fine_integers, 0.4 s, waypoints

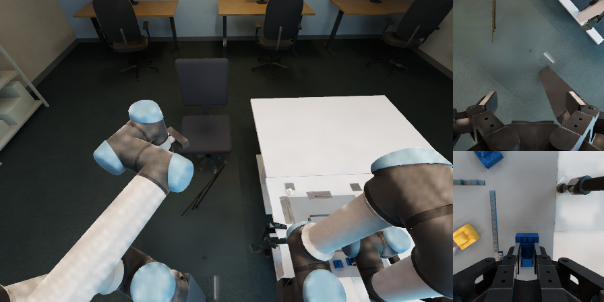R 157 -514 84, 0 0 -100, -100 -8 0, 15. L 321 250 444, -1 -1 -100, -66 -75 2, 85. Camera -82 32 1067, 64 2 -76, 4 -100 0
15687,-51398,8440,-23037,21300,25,1482,32113,24978,44363,29248,-11025,-50,8498

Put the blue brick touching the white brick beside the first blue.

15688,-51432,6484,-23013,21312,37,33,32112,24979,44360,29249,-11025,-50,8500
